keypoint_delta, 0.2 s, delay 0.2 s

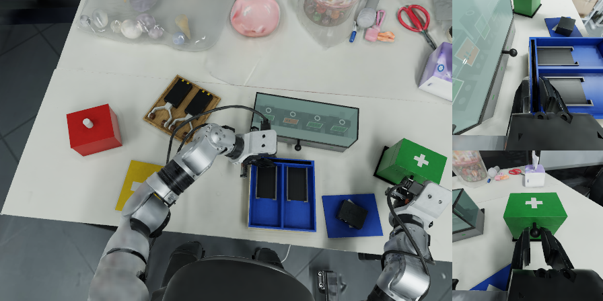R 393 618 153, 44 40 80, 88 1 -48, 16. L 107 648 214, 79 61 -6, -8 0 -100, 14. Camera 692, 0 94 35, 100 0 0

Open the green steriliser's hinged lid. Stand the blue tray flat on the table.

R502474503507488501498488506 L498484500500500512499500489
